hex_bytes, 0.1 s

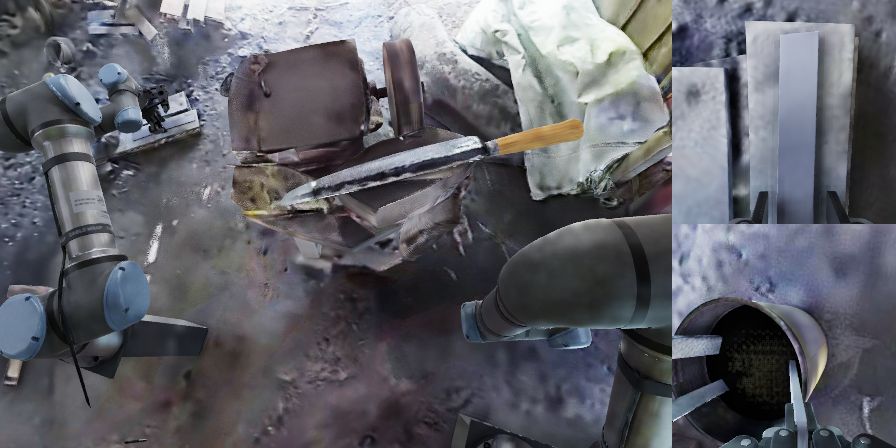R 370 1187 151, 31 95 -4, -95 31 1, 8. L -808 1406 766, -2 100 0, 26 0 -96, 42. Camera 1431, -13 96 26, 99 14 0

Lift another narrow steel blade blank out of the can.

7FF7FB7ED800800800FF38008057DB80080080085E
